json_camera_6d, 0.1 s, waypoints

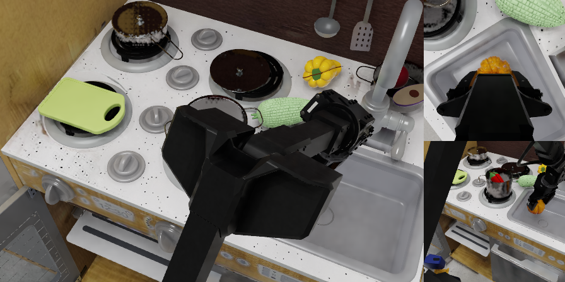R 132 46 711, -13 43 90, 81 -48 34, 52. Camera 672, 0 -60 -80
{"arm": {"position": [0.132, 0.046, 0.711], "rotation": [-0.572, -0.769, 0.285, 0.810, -0.477, 0.341], "gripper": 0.052}}

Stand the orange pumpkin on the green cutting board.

{"arm": {"position": [0.133, 0.049, 0.707], "rotation": [-0.572, -0.767, 0.290, 0.811, -0.475, 0.341], "gripper": 0.047}}
